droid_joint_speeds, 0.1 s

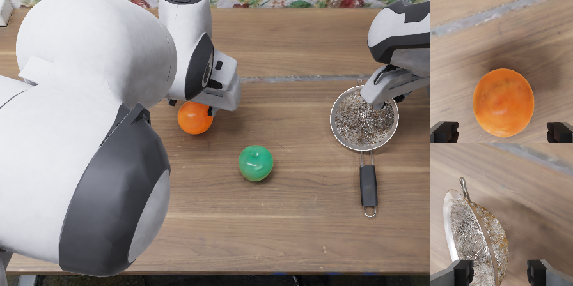R joints -18 37 5 -101 6 132 0, 626 -381 93, -8 15 -99, 45 -88 -17, 47. L joints -30 38 13 -103 -12 139 52, 618 38 95, 0 0 -100, -32 -95 0, 75. Camera 84 -1 796, 53 -1 -85, -2 -100 0

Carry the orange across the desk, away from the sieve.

[0.00, 0.00, 0.00, 0.00, 0.00, 0.00, 0.00, 0.39, 0.02, 0.08, -0.03, 0.02, -0.01, 0.05, 0.00, 0.00]
